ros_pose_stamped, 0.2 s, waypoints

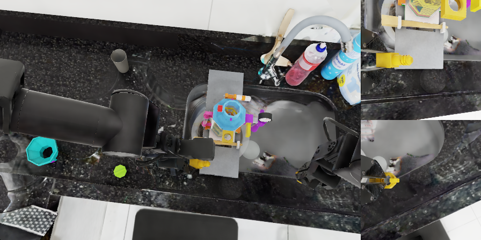R 284 -280 124, 0 -1 -100, -89 45 0, 6. L 288 33 74, 1 -39 -92, -100 -2 0, 25. Camera 160 48 884, 31 4 -95, 12 -99 0
right_pose: {position: {x: 0.2836, y: -0.2795, z: 0.1240}, orientation: {x: 0.525, y: -0.851, z: 0.002, w: 0.004}}
right_gripper: {position: 0.0064}
left_pose: {position: {x: 0.2883, y: 0.0326, z: 0.0743}, orientation: {x: 0.699, y: -0.687, z: 0.142, w: 0.140}}
left_gripper: {position: 0.0254}

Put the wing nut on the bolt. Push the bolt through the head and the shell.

right_pose: {position: {x: 0.2940, y: -0.2576, z: 0.1346}, orientation: {x: 0.532, y: -0.847, z: 0.002, w: 0.004}}
right_gripper: {position: 0.0000}
left_pose: {position: {x: 0.2936, y: 0.0283, z: 0.0741}, orientation: {x: 0.695, y: -0.678, z: 0.169, w: 0.172}}
left_gripper: {position: 0.0094}
